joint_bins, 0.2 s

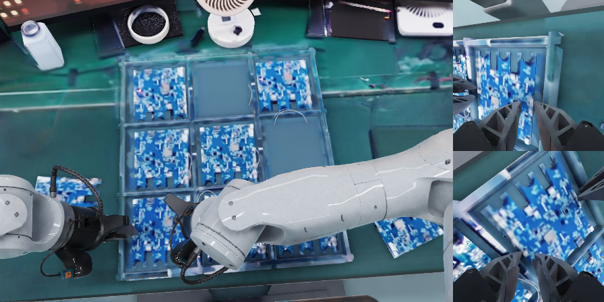R joints -34 -65 -6 -123 -30 47 64, 236 81 33, 18 31 -93, 61 71 35, 19. L joints 66 1 -28 -126 52 -38 -21, 224 200 34, 2 -47 -88, -5 88 -47, 15. Camera 88 24 805, 35 -2 -94, -7 -100 0

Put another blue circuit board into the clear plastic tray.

131 128 130 125 130 129 132 61 126 134 126 125 125 126 129 47
